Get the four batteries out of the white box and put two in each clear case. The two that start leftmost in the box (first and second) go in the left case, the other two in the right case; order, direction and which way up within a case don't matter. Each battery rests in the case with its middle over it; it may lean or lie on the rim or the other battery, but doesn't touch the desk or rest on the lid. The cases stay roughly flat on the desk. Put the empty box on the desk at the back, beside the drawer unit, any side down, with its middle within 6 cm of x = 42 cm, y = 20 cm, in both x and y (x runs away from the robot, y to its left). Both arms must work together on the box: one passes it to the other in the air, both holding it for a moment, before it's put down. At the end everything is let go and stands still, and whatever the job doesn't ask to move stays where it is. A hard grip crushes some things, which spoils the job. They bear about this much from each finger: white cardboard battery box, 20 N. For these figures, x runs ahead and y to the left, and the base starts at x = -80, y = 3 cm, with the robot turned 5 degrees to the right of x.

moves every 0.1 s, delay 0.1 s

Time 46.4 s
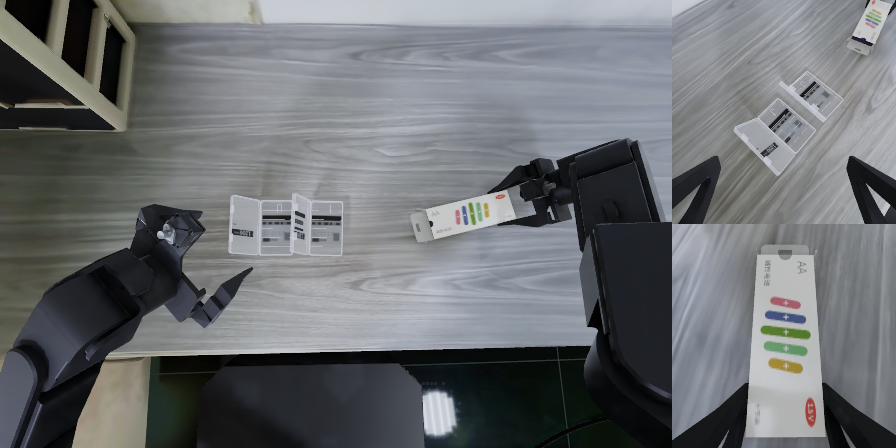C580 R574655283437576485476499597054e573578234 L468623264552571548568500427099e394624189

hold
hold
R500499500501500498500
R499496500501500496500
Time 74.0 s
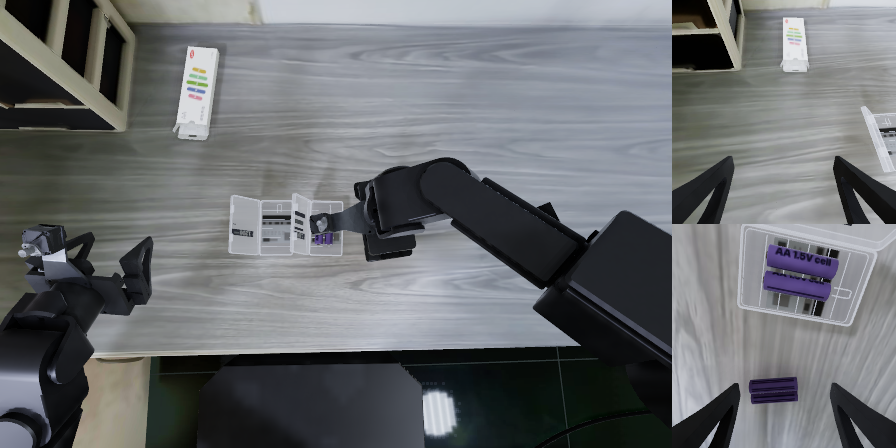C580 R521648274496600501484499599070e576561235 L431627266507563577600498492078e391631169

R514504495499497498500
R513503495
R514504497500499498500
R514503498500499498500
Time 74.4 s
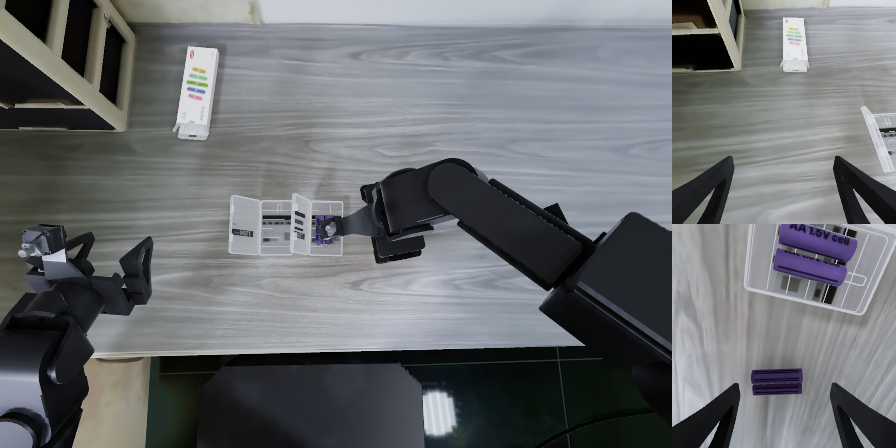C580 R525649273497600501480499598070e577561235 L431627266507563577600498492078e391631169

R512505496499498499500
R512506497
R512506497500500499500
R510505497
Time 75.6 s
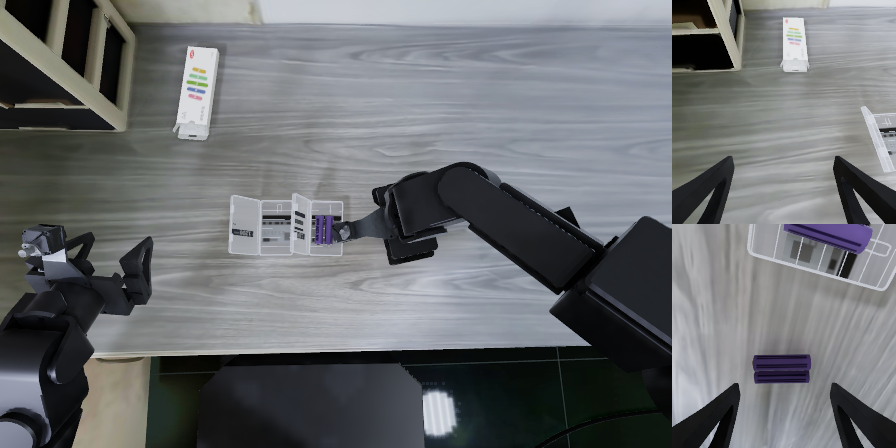C580 R529650273499600501478499598070e579562234 L431627266507563577600498492078e391631169

hold
hold
hold
hold
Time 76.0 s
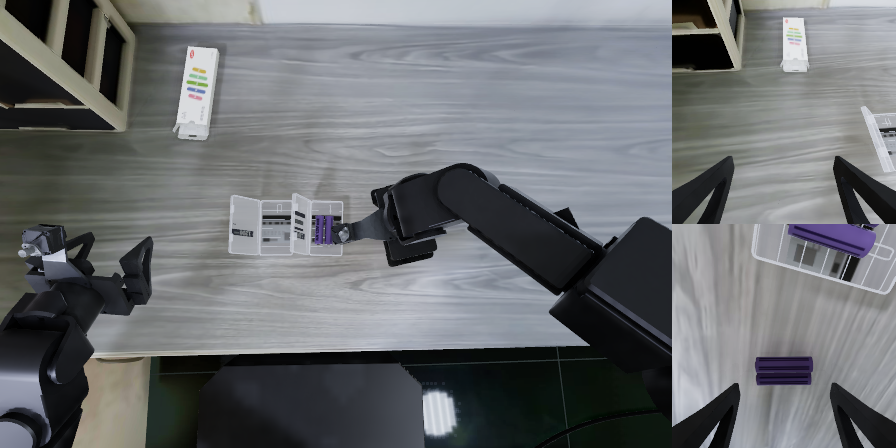C580 R529650272499600501478499597070e579562234 L431627266507563577600498492078e391631169

R500504500
R500507500
R500507500
R499507500
R499507502500499499500
R499509501
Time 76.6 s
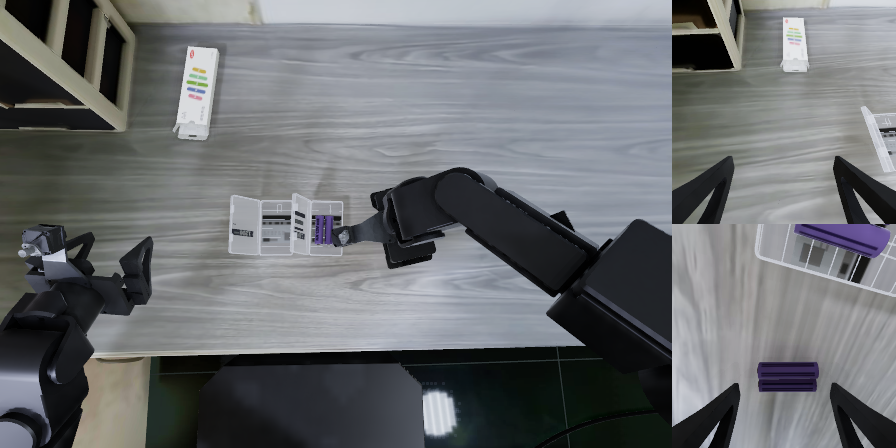C580 R529652271499600500477500597070e579563234 L431627266507563577600498492078e391631169

R498510502
R497510503
R496509504
R496506504
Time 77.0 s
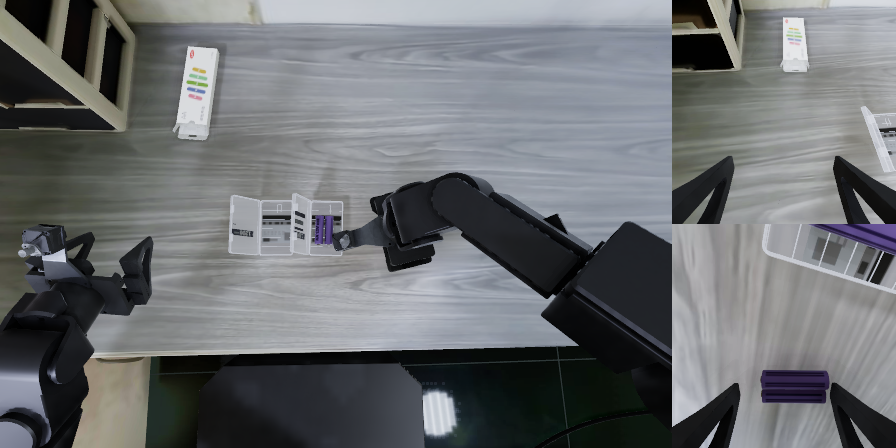C580 R529655270499600499476501597070e579565234 L431627266507563577600498492078e391631169

R496504504
R497502504
R497502504
R497502504
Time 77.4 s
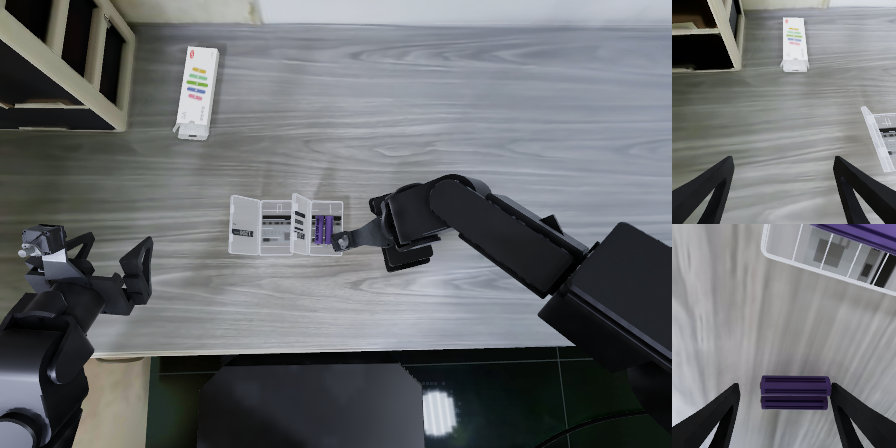C580 R529656270499600499476501597070e578565234 L431627266507563577600498492078e391631169

R498501503
R500501502
hold
hold
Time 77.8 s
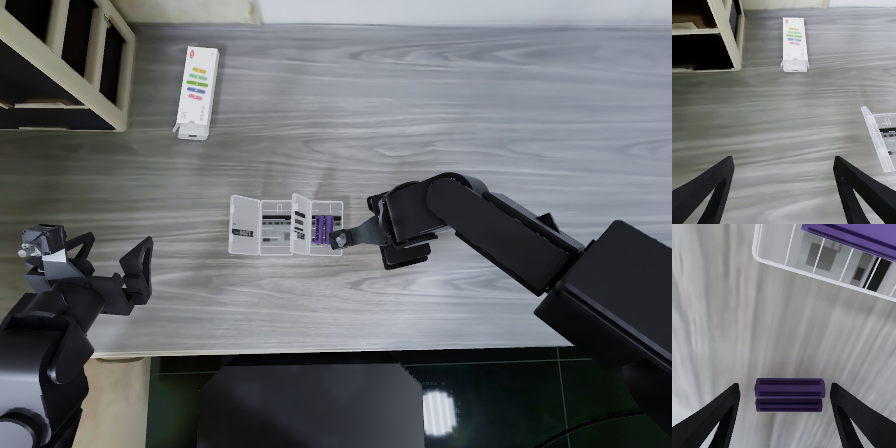C580 R528656271500600500476500597070e577565234 L431627266507563577600498492078e391631169

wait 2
R499501500500499500491
R499501500500500500491
R500501500500500500482
R500501500500500500482
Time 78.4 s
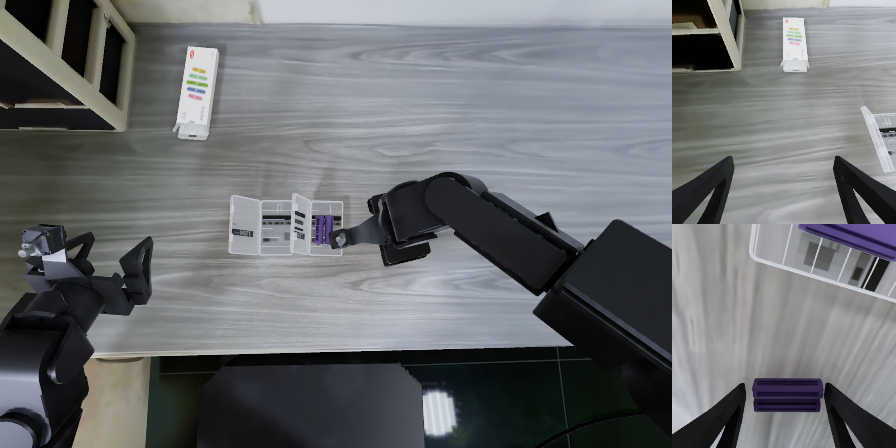C580 R528656272500600500476500597058e577565234 L431627266507563577600498492078e391631169

R500501500500500500486
R500501500500500500493
R500501500500500500493
R500501500500500500493
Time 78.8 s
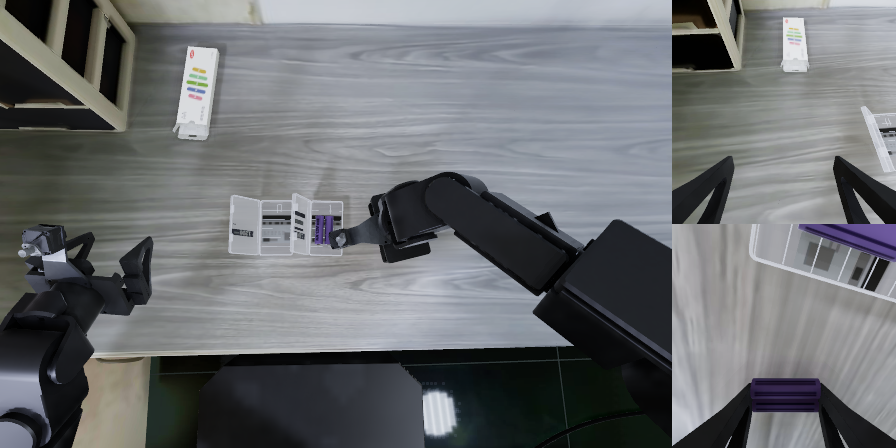C580 R528656272500600500476500597048e577565234 L431627266507563577600498492078e391631169

R500496500
R499491500
R493481501
R487471504
R474463506
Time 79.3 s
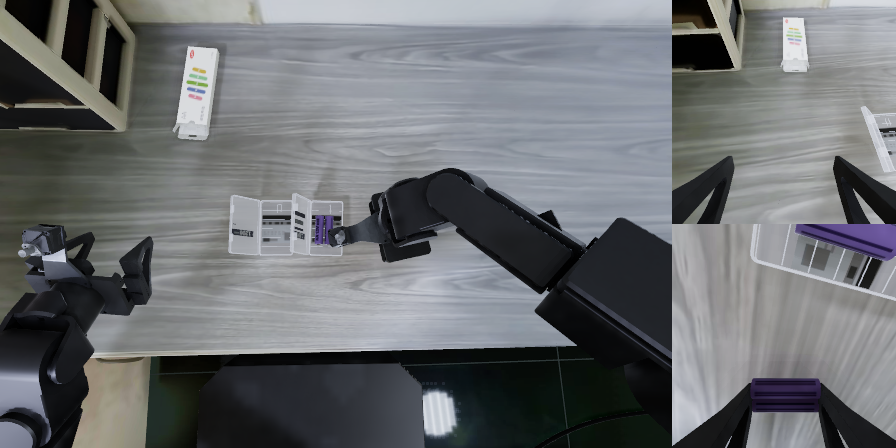C580 R528653272501600499478501598048e576564235 L431627266507563577600498492078e391631169

R463462504501497501490
R458469502501497501490
R460476502
R467482501501499500504
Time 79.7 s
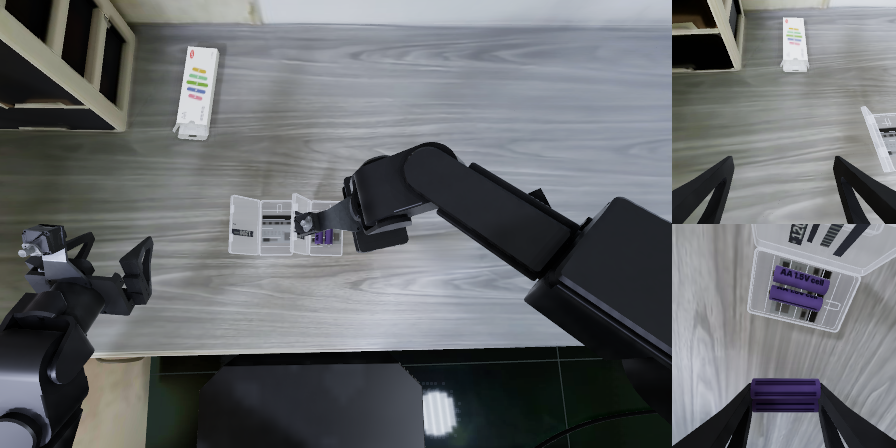C580 R516641274500600499478501598048e570557237 L431627266507563577600498492078e391631169

R466486503501502499500e478498506
R464487504501504498490e475500506
R463489504501504500490
R464495501501505499504
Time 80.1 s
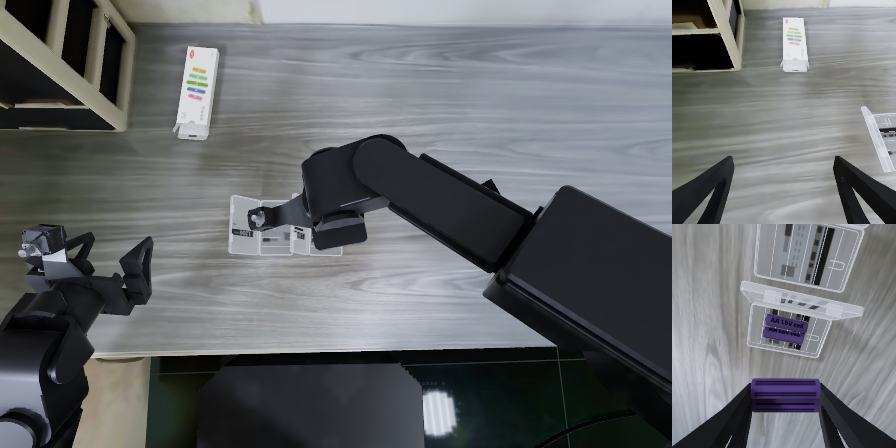C580 R502636274503600500482501598048e560555240 L431627266507563577600498492078e391631169

R464497502501508498500
R464498502501507497490
R464506500500506497490
R466513500500507498504e459504501
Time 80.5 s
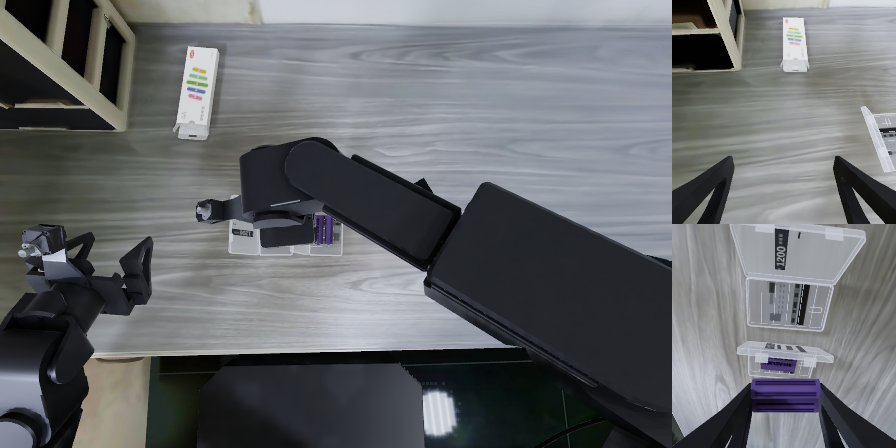C580 R488634274507600501491500600048e548556241 L431627266507563577600498492078e391631169

R479513500500505498500e470501500
R490519502501503497490
R493523504500504499490
R496526502500503499490
